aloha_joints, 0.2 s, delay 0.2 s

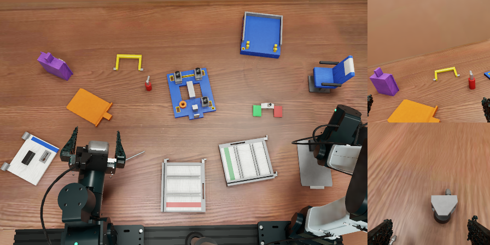R joints -21 96 24 27 46 41, 246 -476 51, 19 -85 -50, -98 -18 -5, 61. L joints 3 1 0 -5 5 15, 242 246 186, 100 -4 -8, -6 -97 -24, 90. Camera 18 46 899, 33 -1 -95, -3 -100 0
[0.047, 0.012, 0.007, -0.080, 0.080, 0.256, 1.00, -0.359, 1.679, 0.410, 0.470, 0.796, 0.708, 0.68]

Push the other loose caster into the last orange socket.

[0.047, 0.012, 0.007, -0.080, 0.080, 0.256, 1.00, -0.355, 1.709, 0.386, 0.473, 0.837, 0.712, 0.68]
